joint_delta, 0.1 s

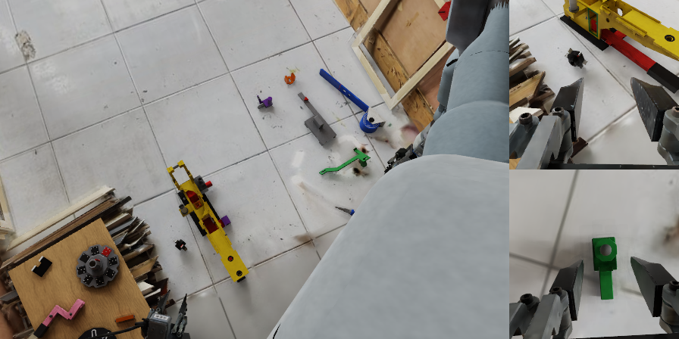R joints -13 20 -128 76 23 30 16, 20 -473 32, 7 35 -93, 98 -18 1, 43. L joints 85 -43 -10 -96 -12 -5 36, 291 132 145, 35 -74 -57, -91 -42 0, 40. Camera 124 44 1181, 19 -26 -95, -80 -60 0

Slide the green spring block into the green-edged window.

R483519505487512502502490 L500500500500500500500499
